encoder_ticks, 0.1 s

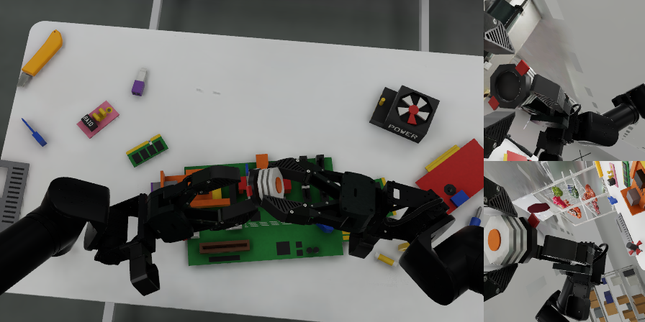R joints -52 -44 103 -83 98 36 -44, 383 21 250, 9 99 9, -93 5 36, 56. L joints -33 46 -73 -69 -41 -53 50, 375 55 241, 34 -90 28, -35 -40 -85, 72. Camera 128 38 1158, 31 3 -95, 10 -99 0
1454,1547,3219,1100,3161,2455,1544,56,1674,2571,1221,1258,1580,1444,2616,72

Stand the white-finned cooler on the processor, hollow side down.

1454,1547,3219,1100,3161,2455,1544,44,1679,2587,1218,1277,1550,1423,2657,72
